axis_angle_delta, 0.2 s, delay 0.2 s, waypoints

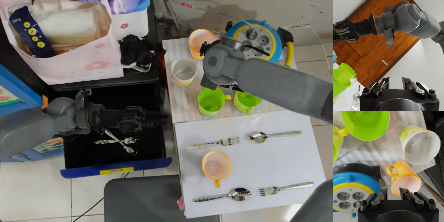R 611 -203 408, 51 -10 -85, 37 92 12, 29. L 375 -33 493, -11 -98 14, -69 17 70, 30. Camera 160 -29 1373, 26 -2 -97, -6 -100 0

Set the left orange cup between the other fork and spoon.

right position: 0.7 -0.6 -0.6; rotation: -0.64 -0.74 0.23 1.4; gripper: 3.0
left position: 0.0 0.0 0.0; rotation: -0.42 0.04 -0.90 0.1; gripper: 3.0
